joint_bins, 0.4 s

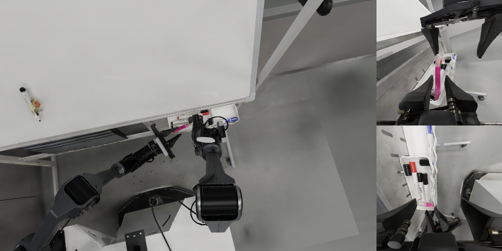R joints -12 93 -35 23 26 58, 275 -314 -99, 25 12 -96, -97 3 -25, 99. L joints -56 151 -84 14 -54 15, 309 -239 -127, 38 -91 -17, -88 -30 -37, 25. Camera 115 -257 831, 22 -4 -98, -23 -97 -1

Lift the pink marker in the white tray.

128 128 128 128 128 128 255 128 128 128 128 128 128 64
